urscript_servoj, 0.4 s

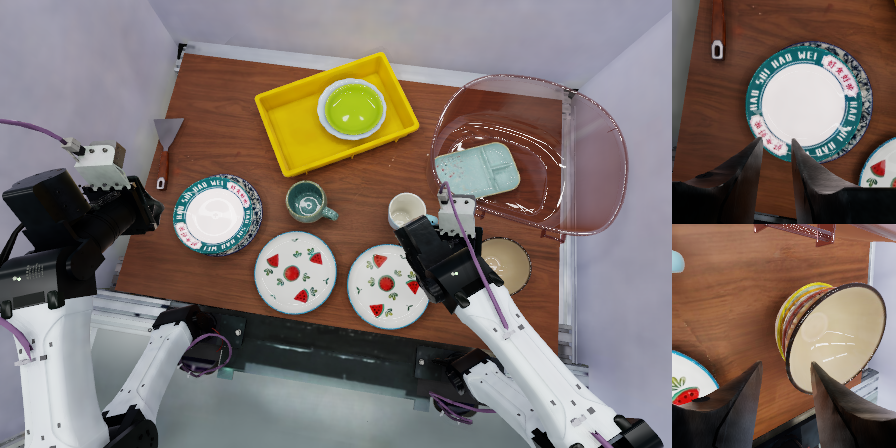R joints 38 79 59 -62 45 30, 239 -257 139, 50 -51 -70, -8 -83 55, 38. L joints 20 55 61 -52 7 6, 241 375 215, 68 12 -72, 19 -98 1, 22. Camera 134 -12 794, 20 5 -98, 15 -99 -2
servoj([0.6590, 1.3839, 1.0377, -1.0823, 0.7868, 0.5151]) # right
rq_move(144) # right
servoj([0.3527, 0.9631, 1.0678, -0.9148, 0.1291, 0.1092]) # left
rq_move(192) # left

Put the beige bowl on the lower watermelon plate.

servoj([0.6590, 1.3837, 1.0364, -1.0823, 0.7869, 0.5166]) # right
rq_move(146) # right
servoj([0.3591, 0.9620, 1.0674, -0.8950, 0.1427, 0.1248]) # left
rq_move(191) # left
